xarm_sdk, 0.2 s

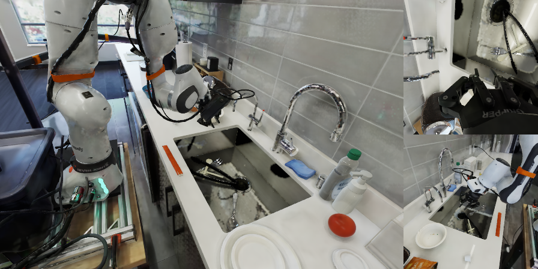R 518 130 282, 51 13 -85, -83 -19 -53, 32. Camera 132 -616 787, 32 76 -57, 93 -36 5
arm.set_servo_cartesian([518.4, 130.1, 282.2, -148.1, 0.7, -76.6])
arm.set_gripper_position(308)

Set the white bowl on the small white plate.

arm.set_servo_cartesian([528.4, 166.1, 273.7, -145.8, 0.4, -73.1])
arm.set_gripper_position(300)
